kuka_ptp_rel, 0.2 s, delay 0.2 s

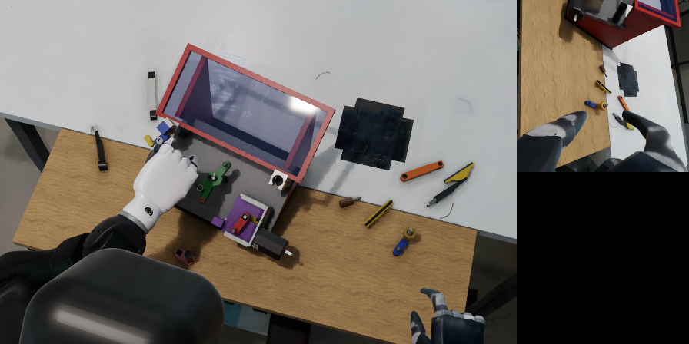R joints 16 -49 -16 -47 -18 18 12, 322 -296 219, 63 49 -60, 71 -4 71, 35, tips 2 88 169, 1 142 182, -12 97 120, -32 101 120, -51 103 119. L joints -33 29 -35 -40 99 5 -64, 446 153 170, 60 32 -73, 76 -52 39, 11, tips -13 113 154, -13 152 160, 5 116 106, 20 117 104, 41 119 105. Camera -16 -147 1315, 39 13 -91, 31 -95 0

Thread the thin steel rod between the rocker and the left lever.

R: GRIP(40.2)
L: PTP_REL {A1 0.43, A2 0.68, A3 2.99, A4 0.96, A5 -5.38, A6 -0.29, A7 2.40}
L: GRIP(0.0)
